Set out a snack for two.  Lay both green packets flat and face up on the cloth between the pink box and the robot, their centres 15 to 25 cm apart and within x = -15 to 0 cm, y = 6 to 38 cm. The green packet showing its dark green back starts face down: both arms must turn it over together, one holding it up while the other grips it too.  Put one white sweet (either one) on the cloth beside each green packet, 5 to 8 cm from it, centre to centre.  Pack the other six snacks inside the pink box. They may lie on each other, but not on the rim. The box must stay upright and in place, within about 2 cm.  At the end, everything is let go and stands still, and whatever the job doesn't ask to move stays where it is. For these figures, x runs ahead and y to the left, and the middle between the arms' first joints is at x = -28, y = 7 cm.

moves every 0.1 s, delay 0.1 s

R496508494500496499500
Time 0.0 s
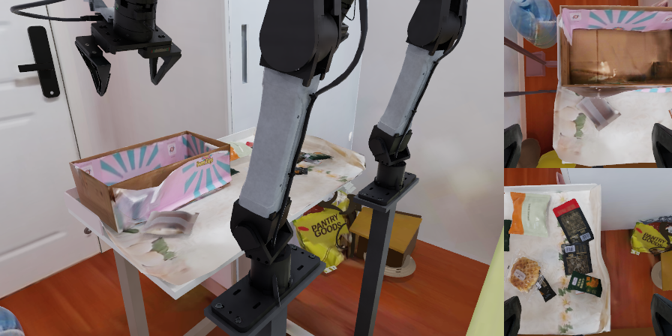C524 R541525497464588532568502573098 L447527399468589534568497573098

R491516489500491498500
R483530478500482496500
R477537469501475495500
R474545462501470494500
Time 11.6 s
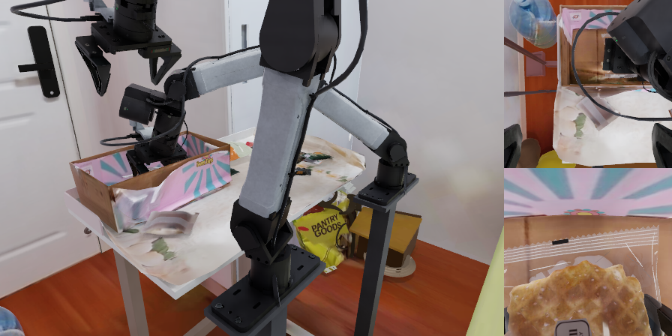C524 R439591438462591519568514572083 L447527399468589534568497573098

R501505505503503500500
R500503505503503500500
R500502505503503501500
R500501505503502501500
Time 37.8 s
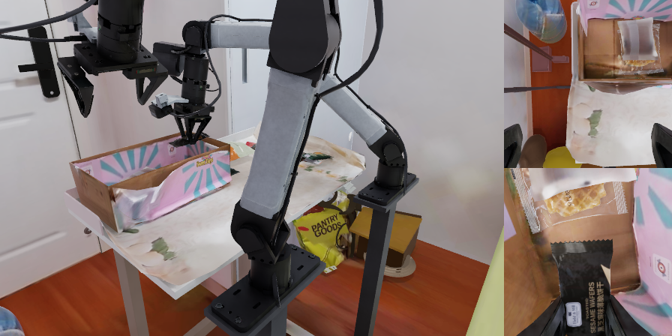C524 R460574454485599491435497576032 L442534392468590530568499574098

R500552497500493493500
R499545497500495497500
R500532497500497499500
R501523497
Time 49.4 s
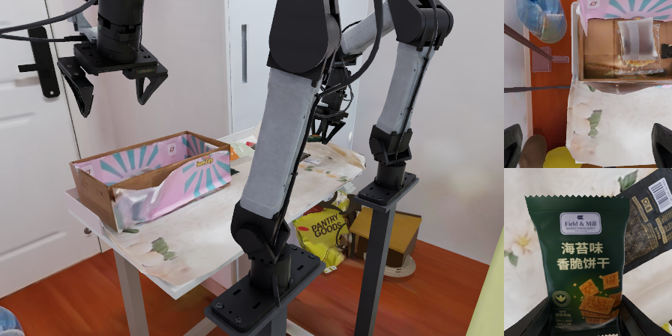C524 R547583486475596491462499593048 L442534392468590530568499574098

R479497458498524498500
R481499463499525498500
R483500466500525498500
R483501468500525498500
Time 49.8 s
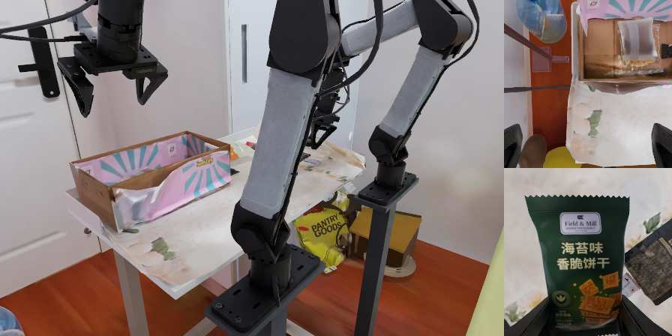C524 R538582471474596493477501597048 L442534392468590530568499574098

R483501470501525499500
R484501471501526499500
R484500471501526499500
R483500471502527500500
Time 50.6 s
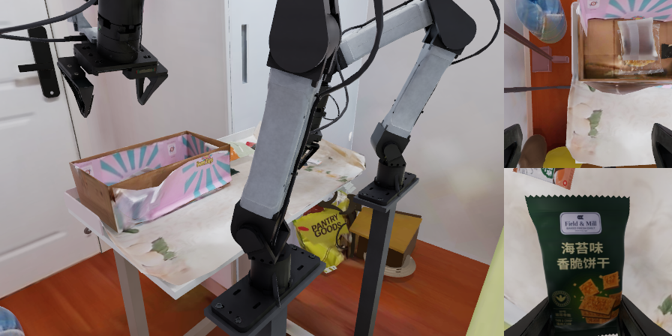C524 R526586446479598500509502600048 L442534392468590530568499574098

R464492465504530505500
R462491462504531506500
R460494458503532506500
R459497454503532507500
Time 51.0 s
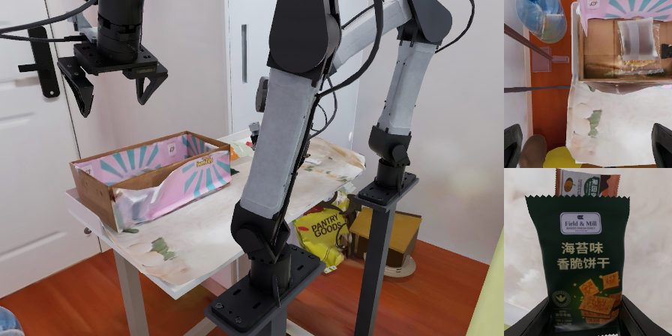C524 R517587432482598506529499596048 L442534392468590530568499574098

R464505460503532506500
R469510466503532506500
R477515480504530506500
R482516488503526507500
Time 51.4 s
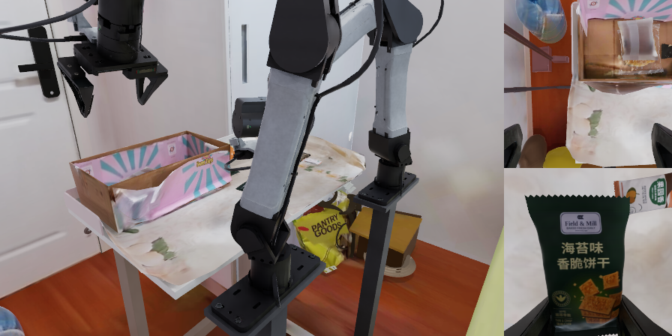C524 R508593418486598513553497585048 L442534392468590530568499574098

R486512496503518508500
R487508499503511507500
R491502501503506506500
R494500502504504504500
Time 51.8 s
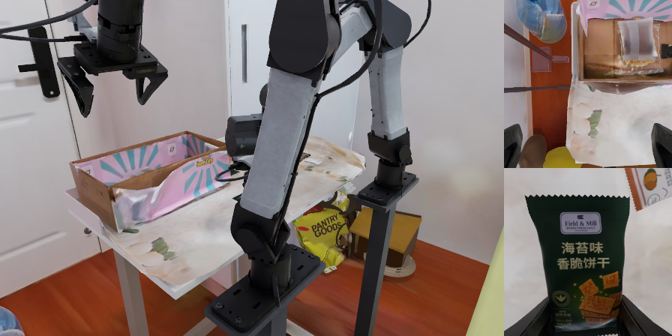C524 R505599416485598515566498575048 L442534392468590530568499574098

R496498502504502504500
R496498502504502503500
R496498502504501503500
R496498502504501503500
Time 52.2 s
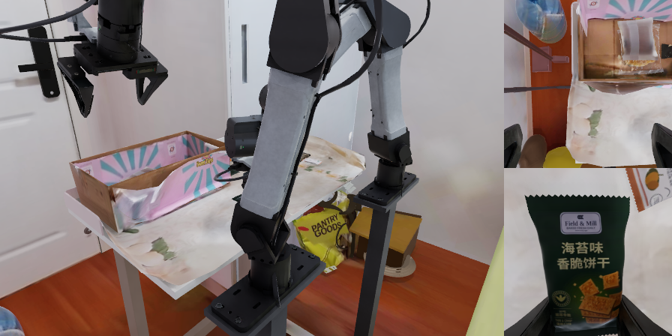C524 R504599416485598515568499574048 L442534392468590530568499574098

R496498502504501503500
R496498502504501503500
R496498502504501503500
R496498502504501503500
R496498502504501503500
R497498501503501502500
R497498501
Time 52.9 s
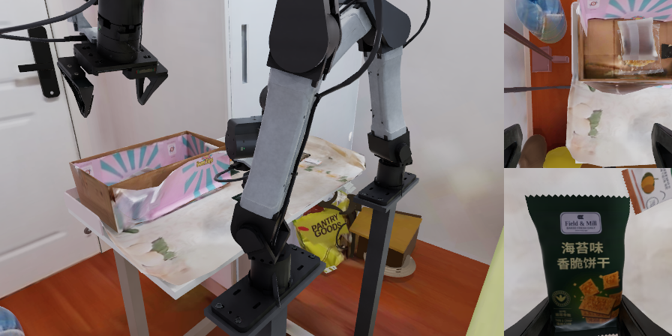C524 R504599417484597518568498573048 L442534392468590530568499574098

R497498500
R498498500
R498498499
R497498499
R498498499
R498498499
R498498499
R498498499
R498498499
R498498499
R498498499
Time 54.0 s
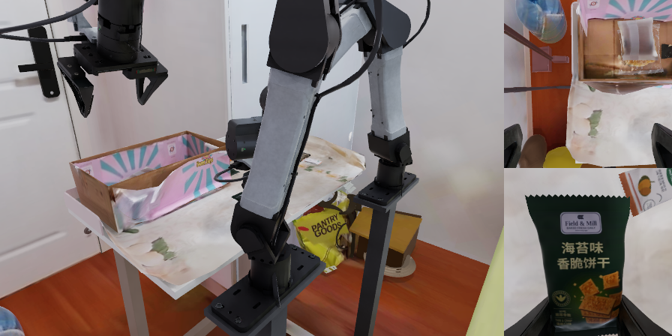C524 R504599417483597520569497573048 L442534392468590530568499574098

R498499499
R498499499
R499499499499499501527
R499499500499500500527
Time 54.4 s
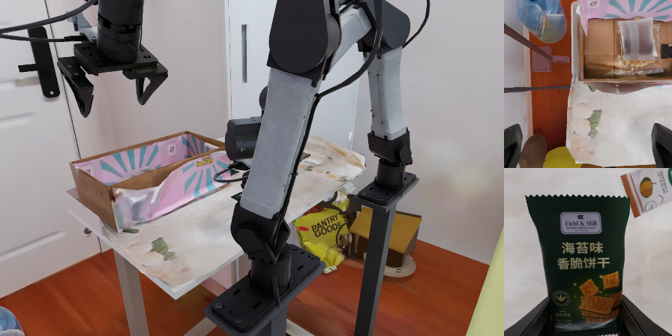C524 R504599417483597520569497573054 L442534392468590530568499574098

R500499499499500500514
hold
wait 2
R494489497
R488478495
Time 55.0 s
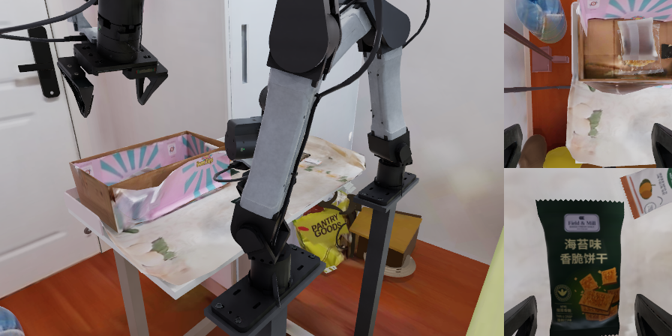C524 R504598417483596520569497573074 L442534392468590530568499574098

R489467496499507501500
R496462499498514502500
R501465508498524502495
R500467514498530504495
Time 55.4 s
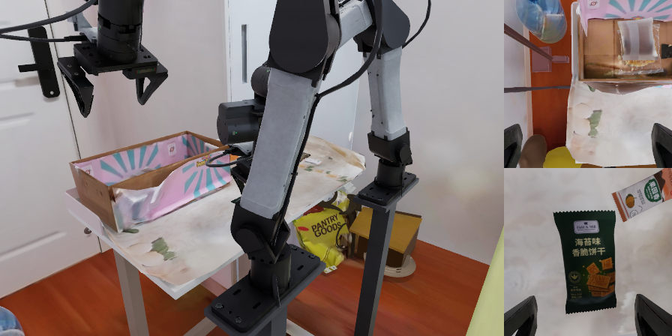C524 R502589417487597522574494567073 L442534392468590530568499574098

R495470524498534506491
R492473534498537507491
R490479543499538507491
R489484547499537506491
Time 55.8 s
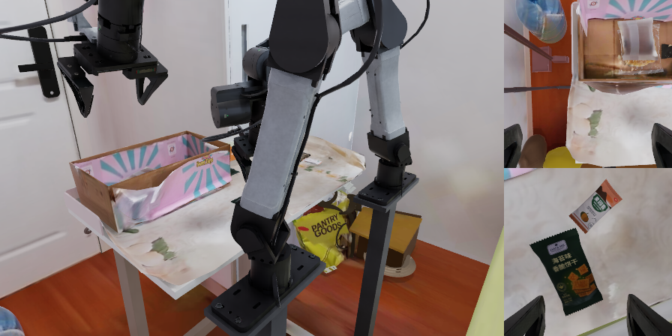C524 R503582424495596526592494540061 L442534392468590530568499574098

R490493543499536505491
R491501537500535504495
R495512525500531502500
R498518518500529501500
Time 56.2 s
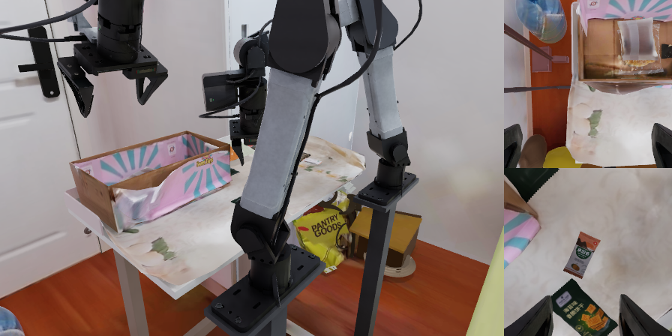C524 R500580438500596527600499504051 L442534392468590530568499574098

R499519511500524501500
R500519507499521502500
R500519503499514501500
R504519502499509500500
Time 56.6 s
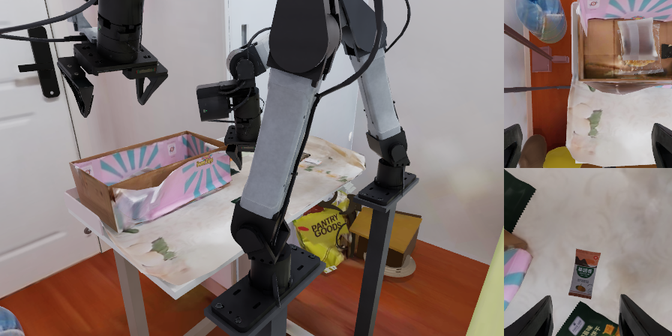C524 R499585441504596527598501481051 L442534392468590530568499574098

R507517503499505498500
R509512503499503497500
R508509503499502497500
R507508503499502497500
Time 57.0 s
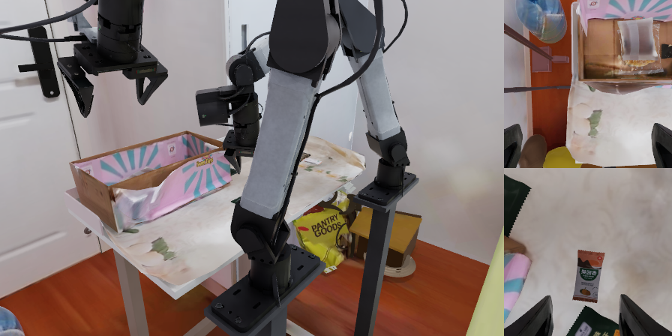C524 R498587441504596527597502477051 L442534392468590530568499574098

R507508503499502497500
R507508503499502497500
R507508503499502497500
R507507503499501497500
R506506502
R506506502
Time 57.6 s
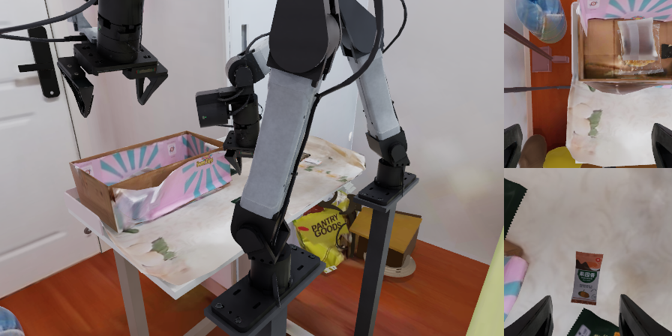C524 R499588441505596527597501476051 L442534392468590530568499574098

R506506502
R506505502
R505505502
R505505502
R505505502
R505505502
R505505502
R505505502
R504503501
R502502500
hold
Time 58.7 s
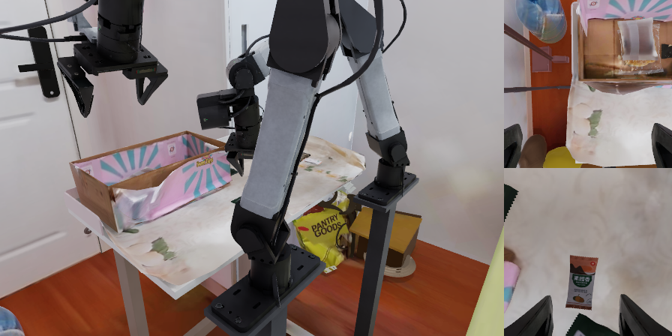C524 R500589442507596526597500476051 L442534392468590530568499574098

hold
R500504499
R499506499500499500500
R499508498500498500500
R499509497
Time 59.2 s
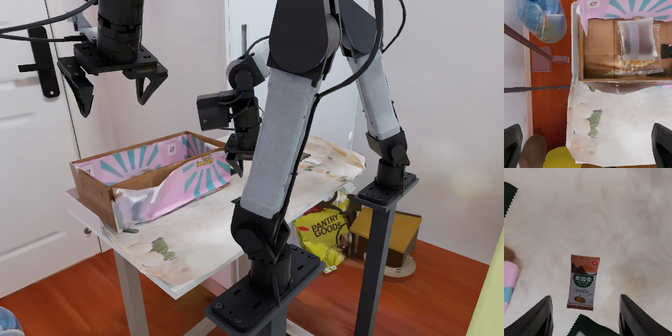C524 R499590442506596526597500476051 L442534392468590530568499574098

R499509497500497499500
R500506497500497499500
R500506497500497499500
R500507497500497499500
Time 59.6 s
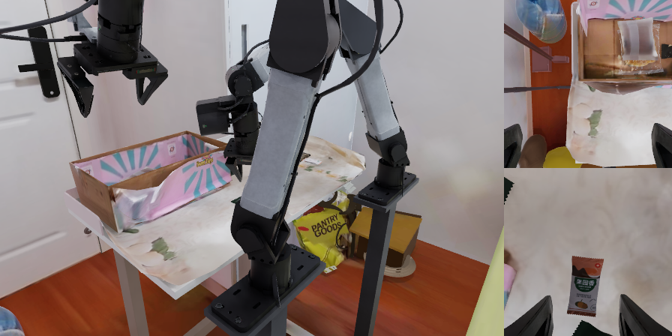C524 R499592442506596526597500476051 L442534392468590530568499574098

R500509496500497499500
R500509496500496499500
R500509496500496499500
R500506496500496499500
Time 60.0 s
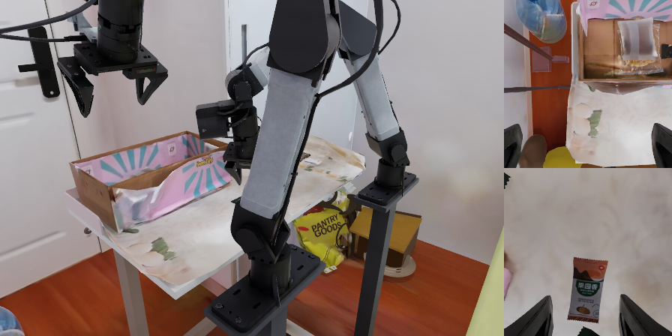C524 R498595441506596526597501477051 L442534392468590530568499574098

R501506496500497499500
R501507496
R501509496
R502510495
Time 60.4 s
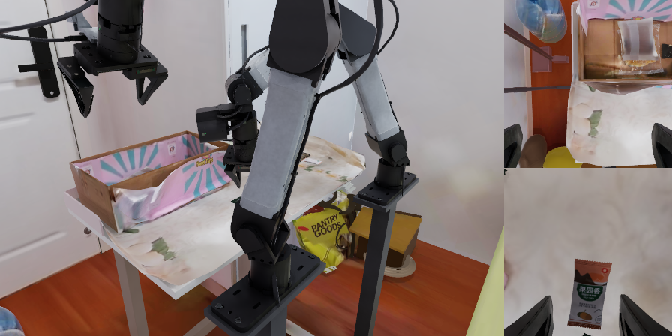C524 R498597441505596526597501478051 L442534392468590530568499574098

R501510495
R501506495
R501507495
R500500500500500500500
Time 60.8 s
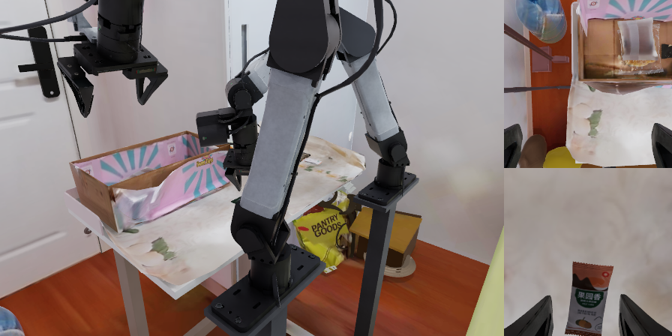C524 R498599441505596526597500478051 L442534392468590530568499574098

hold
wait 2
R500500498500499500495
R500500498500499500495
R500500499500500500491
